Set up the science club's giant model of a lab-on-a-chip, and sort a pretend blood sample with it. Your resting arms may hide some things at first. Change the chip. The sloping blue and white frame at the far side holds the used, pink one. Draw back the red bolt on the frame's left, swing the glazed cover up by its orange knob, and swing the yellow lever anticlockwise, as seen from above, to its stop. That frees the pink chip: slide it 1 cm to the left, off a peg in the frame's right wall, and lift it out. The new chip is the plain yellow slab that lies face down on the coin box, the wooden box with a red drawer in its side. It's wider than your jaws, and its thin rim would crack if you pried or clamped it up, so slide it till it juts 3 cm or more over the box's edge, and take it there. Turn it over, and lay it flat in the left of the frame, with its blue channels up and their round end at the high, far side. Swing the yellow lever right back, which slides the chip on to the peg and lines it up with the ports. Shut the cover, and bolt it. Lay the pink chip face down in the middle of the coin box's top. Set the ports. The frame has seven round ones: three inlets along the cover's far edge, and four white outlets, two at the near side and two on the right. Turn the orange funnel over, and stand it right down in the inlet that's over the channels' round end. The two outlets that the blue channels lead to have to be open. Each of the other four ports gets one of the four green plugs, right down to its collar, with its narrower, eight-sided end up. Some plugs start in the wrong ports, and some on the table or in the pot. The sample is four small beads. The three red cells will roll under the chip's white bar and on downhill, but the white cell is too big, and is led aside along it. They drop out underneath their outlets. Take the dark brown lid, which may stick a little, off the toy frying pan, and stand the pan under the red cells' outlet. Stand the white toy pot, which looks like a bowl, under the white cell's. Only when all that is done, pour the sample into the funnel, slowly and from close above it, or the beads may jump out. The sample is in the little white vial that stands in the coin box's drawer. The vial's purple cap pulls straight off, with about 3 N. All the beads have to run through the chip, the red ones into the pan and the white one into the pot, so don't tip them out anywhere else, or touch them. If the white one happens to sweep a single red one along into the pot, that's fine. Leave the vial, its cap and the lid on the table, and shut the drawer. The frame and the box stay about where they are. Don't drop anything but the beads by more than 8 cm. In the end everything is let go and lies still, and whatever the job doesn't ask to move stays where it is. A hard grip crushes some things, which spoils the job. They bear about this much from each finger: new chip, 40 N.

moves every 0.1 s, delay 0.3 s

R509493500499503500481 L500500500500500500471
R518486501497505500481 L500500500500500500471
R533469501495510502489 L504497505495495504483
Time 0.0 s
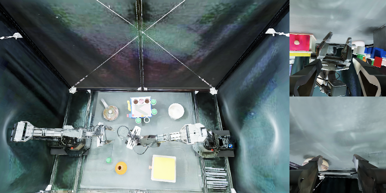C566 R464798304448579532460510409058 L446779301587548504494502600059

R543456502493515504500 L509495511490489508500
R553452503491519504500 L517486520484479513500
R559454504490522503500 L521481526480473517500
R562457505488525503500 L522478531480467519500
R563458507488527503500 L523476532479464520500
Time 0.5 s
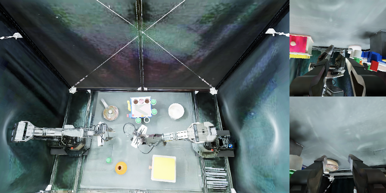C566 R479788306454582534445504417040 L448779304581558508481512597031

R565461508487528502500 L523476531481461520500
R565462510486529502500 L522476531483460520500
R562468512485531502500 L522476530486458519500
R559473514485533502500 L521475531488457518500
R547483513487529501500 L519476530491458516500
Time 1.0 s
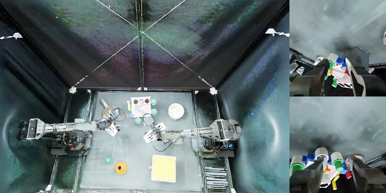C566 R506770308465587535417488446040 L456773317548585522427524564031

R537491511488525500500 L518477528494460515500
R520498506493515500500 L514486523497468512500
R509501504497507499500 L510494518498476509500
R502503501 L506500512500486505500
R500502501 L503502508501493502500
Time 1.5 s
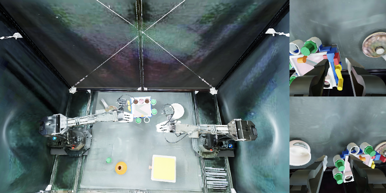C566 R525762313475592531403479486040 L464768329507596526400505507031

R500502501 L501499505501497499500
R499502501 L501494503
R499503501 L501491503
R499502501 L500491502
R499503501 L500491502
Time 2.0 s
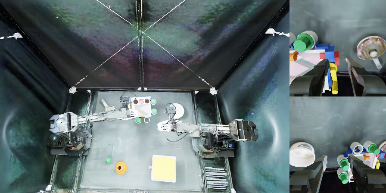C566 R526762312476592530403479487040 L465772331498597525400499495031

R499502501 L500491502
R499501501 L500491501
R499502501 L500491502
R499502501 L500491501
R499501501 L500492502
R499502501 L500491502
R499501501 L500491501
R499502501 L500491501
R499502501 L500491501
R499502501 L500491501
R499501501 L500491502
R499502501 L501491501
R499501501 L501491502
R499502501 L500492501
R499502501 L500492501
R499501501 L500492501
R499502501 L500491502
R499501501 L500492501
R499502501 L500491501
R499502501 L500491501
R499502501 L501493504
R499502501 L501495506502499497500
R499501501 L501500507502499497500
R499502501 L500505508
R499502501 L495507505
R499502501 L491506503
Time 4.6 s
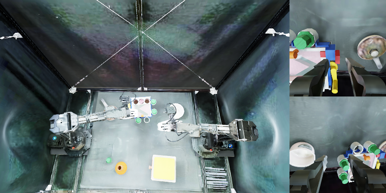C566 R526762312476592530403479487040 L466772333499597526400501494031

R499502501 L488502501
R499502501 L487498500
R499501501 L486495499
L485496500
L486496500
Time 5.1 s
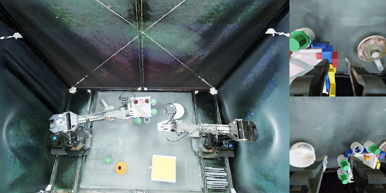C566 R526762312477592530403480487040 L463776334499597526400501494031

L488496500
L492495500
L495496500
L496496500
L497496500
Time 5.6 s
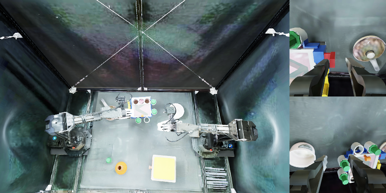C566 R526762312477593530403480487040 L459776334499597526400501494031

L497496500
L497496501
L497496501
L497496500
L497496500
L497496500
L497496500
L497496501
L497496500
L497496501
L497496501
L497496501
L497496501
L497496500
L497496500
L497496500
L497496501
L497496501
L498496500
L498496501
L498496500
L500491499
L502487498
L504479496500503500500
L504474494500506501500
L502473491500517503500
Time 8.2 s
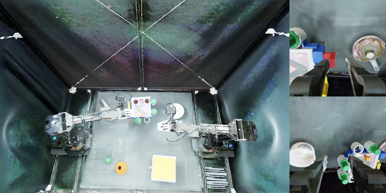C566 R526762313477592530403480487040 L459775334500597526400501493031

L499474490500526505500
L495478490500538508500
L493482492500546510500
L492485492499553512500
L489487492499556514500
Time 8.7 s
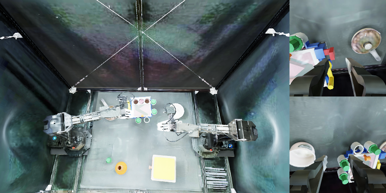C566 R526762313477592530403480487040 L457767332498597526403492523031

L488487491499557514500
L487489490499558515500
L487490491499558515500
L487490491499558515500
R489500506500501499500 L486490491499558515500
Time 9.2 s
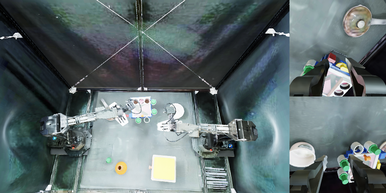C566 R526762313477592530403480487040 L453763330498597526459476588031

R478500511501502497500 L486490491499558515500
R460500519501502495500 L486490491499558515500
R449501525501502492500 L487490491499558515500
R441502529501503492500 L487491491499558515500
R440503531500503491500 L487492491499558515500
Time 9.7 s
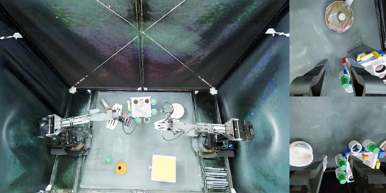C566 R519762316480593531402483489040 L447759327498596526552479583031

R449505527500502492500 L486493491499556514500
R459507523500502494500 L487493491498554514500
R474510516500502496500 L489495492499544512500
R485511511 L491496492499535509500
R493512508 L495499493499520505500
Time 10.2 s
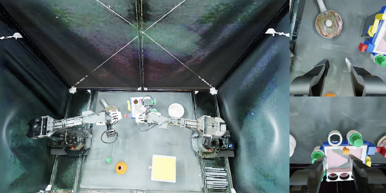C566 R495766328494594532400496493040 L441755325499596527600498509031

R497512506 L498500495499508502500
R499514506 L500502495499503501500
R502517505500499499500 L500502496
R503517505 L500502496
R503514503 L500502496
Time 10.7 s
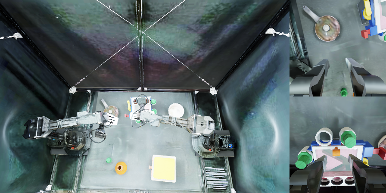C566 R490772332495594532400497494040 L439753324500596528598506480031

R504508501 L500501496
R504503501 L500502496
R504500500 L500502496
R503500500 L500502496
R503499500 L501501496
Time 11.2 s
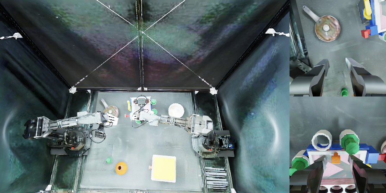C566 R490777333496595532400498494040 L439754324500596528598506480031

R504499500 L500502496
R504499500 L500501496
R503499499 L500501497
R504499500 L500501497
R504499500 L500501497
R504499500 L500501497
R503499499 L500501497
R504498500 L500501497
R503497500 L501501497
R503497500 L500501497
R502497500 L500501498
R502497500 L500501498
R502497500 L500501498
R502497499 L500501498
R502497500 L500501498
R502497499
R503497499 L500501498
R502497499 L500501498
R502497499
R502497499 L500501498
R502497500
R502497500
R502497499
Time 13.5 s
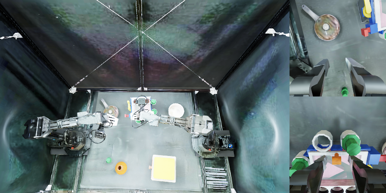C566 R490778333497595532400499494040 L439754323500596527597506478031

R502497499
R502497499500500500460
R501496500500500500460
R502497500500500500474
R500497500500500501483
R500497500500500501483
R500497500500500501483
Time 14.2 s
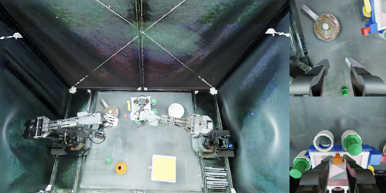C566 R491778333497595532400499494017 L439754323500596527597506478031

R500491500502500500490
R500486500
R500476501505500501490
R500467502507500501490
R500460505508500502490
R500454508509500503490
R499452512509500504490
R500449516510500504490
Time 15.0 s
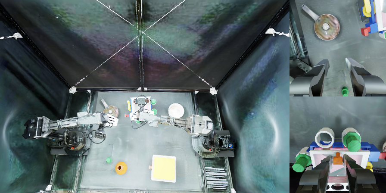C566 R491773333500593536400502494018 L439754323500596527597506478031

R500450521510501504490
R499450524511501505490
R499454526511501505490
R499457529511501505490
R499461531510501504490
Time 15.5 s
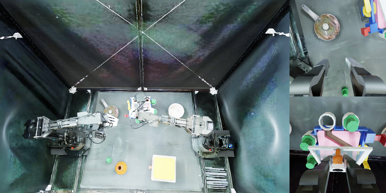C566 R491760338499589546400503493018 L439754323500596527597506478031

R499464533510500503490
R498469534510500503490
R499472535510501503490
R499475537510501503490
R498479538510501502490
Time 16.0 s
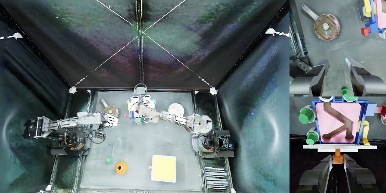C566 R490748349497583556400501493018 L439754323500596527597506478031

R498482538510500502490
R498484538510500502490
R499488533508500502490
R499490528507500502490
R500491518505500502490
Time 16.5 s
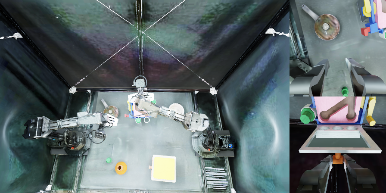C566 R489742362496576565400501493018 L439754323500596527597506478031

R500493511504500501490
R501493507
R500493506
R500493506
R500494505
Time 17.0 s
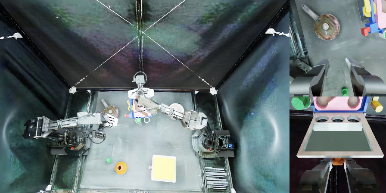C566 R489741368496573568400500493018 L439754323500596527597506478031

R500493505
R500493505
R500493505
R500493505
R500493505
R501494505
R500493504
R501494504
R501494503
R501494503
R501493503501500501527
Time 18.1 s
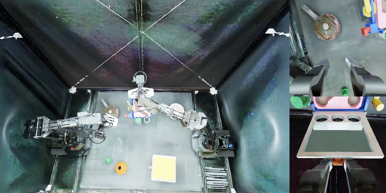C566 R489741369496573568400500494018 L439754323500596527597506478031

R501494502501500501527
R501495501501500501521
R500499498
R500499495
R500500495
R500500495
R500500495
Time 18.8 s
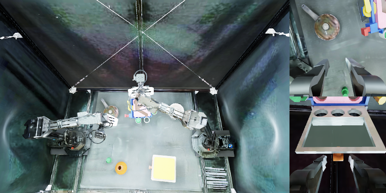C566 R489740371495571570400499493042 L439754323500596527597506478031

R500499494
R501496491
R500492486
R500486478
R500482470
R500483462
R501483458499498501500
R505492456497497500500 L509500509
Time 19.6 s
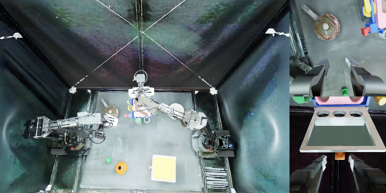C566 R489738368497572570400501495042 L439754323500596527597506478031

R509501455496495498500 L517501518
R516509450494489495500 L531501534
R521515445493485494500 L540500546
R528519438491481492500 L546500555
R531524433490478490500 L549501559501499497500
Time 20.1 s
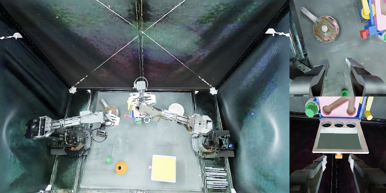C566 R492735352494573568401502488042 L444755327499596527597508477031

R533527430489477490500 L544503554501499497500
R534530429488476489500 L538506549
R536530429488476489500 L526507535
R536530429488476488500 L518509525
R537531429488476488500 L510510515
